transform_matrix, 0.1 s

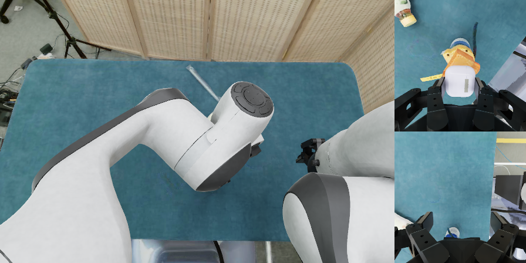R 329 -256 317, 1 -2 -100, -100 -1 -1, 85. L 372 -37 228, -10 18 -98, -89 -46 0, 42. Camera 228 -19 855, 37 1 -93, 3 -100 0
right matrix: 0.014 -1.000 0.008 0.329 -1.000 -0.014 -0.020 -0.256 0.020 -0.008 -1.000 0.317; gripper: 0.085
left matrix: 0.451 -0.887 -0.099 0.372 -0.869 -0.461 0.181 -0.037 -0.206 0.005 -0.979 0.228; gripper: 0.042

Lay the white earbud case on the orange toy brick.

left matrix: 0.451 -0.887 -0.097 0.375 -0.869 -0.461 0.178 -0.040 -0.203 0.004 -0.979 0.209; gripper: 0.002
